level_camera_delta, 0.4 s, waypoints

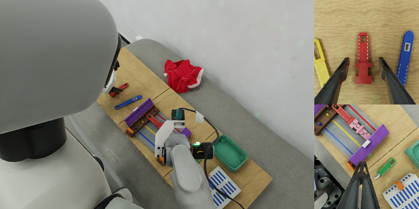R 50 589 259, 0 82 57, 100 0 -1, 0. L -150 678 524, 45 79 42, 68 0 -74, 42. Camera 755, 0 84 55, 100 0 0

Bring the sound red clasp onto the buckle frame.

R500500501500500500500 L506518508500500500487
